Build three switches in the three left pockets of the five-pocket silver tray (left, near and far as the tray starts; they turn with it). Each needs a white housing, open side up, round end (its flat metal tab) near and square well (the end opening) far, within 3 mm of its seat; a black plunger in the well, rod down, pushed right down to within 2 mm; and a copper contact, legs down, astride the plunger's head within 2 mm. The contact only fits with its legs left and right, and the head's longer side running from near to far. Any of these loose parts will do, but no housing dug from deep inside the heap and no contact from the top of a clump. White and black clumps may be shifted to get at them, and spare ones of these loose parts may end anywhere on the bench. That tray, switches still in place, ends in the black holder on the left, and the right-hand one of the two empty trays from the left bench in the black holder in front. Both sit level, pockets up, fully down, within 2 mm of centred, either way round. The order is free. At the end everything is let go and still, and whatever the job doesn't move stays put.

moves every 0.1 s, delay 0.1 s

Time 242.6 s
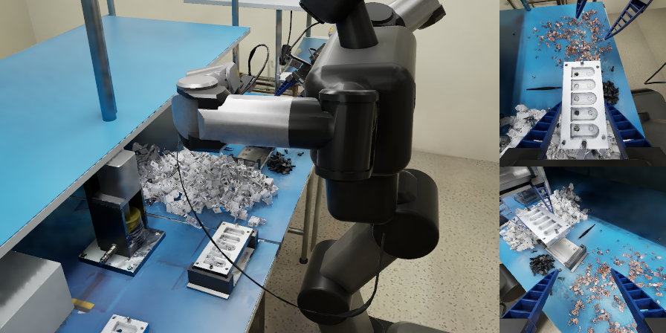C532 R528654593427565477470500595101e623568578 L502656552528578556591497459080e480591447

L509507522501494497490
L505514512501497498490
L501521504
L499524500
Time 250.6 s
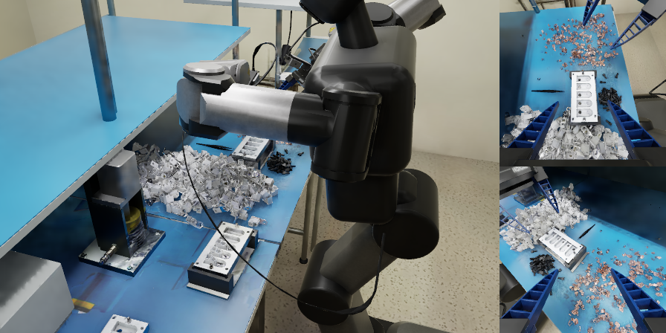C532 R528654593427565477470500595101e623568578 L503654555522579558594500465096e481586451

hold
hold
hold
hold
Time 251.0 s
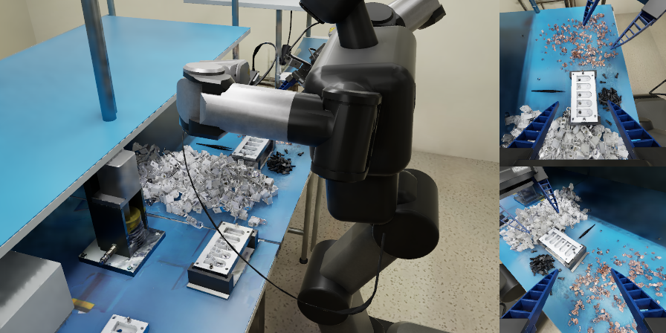C532 R528654593427565477470500595101e623568578 L503654555522579558594500465096e481586451

done
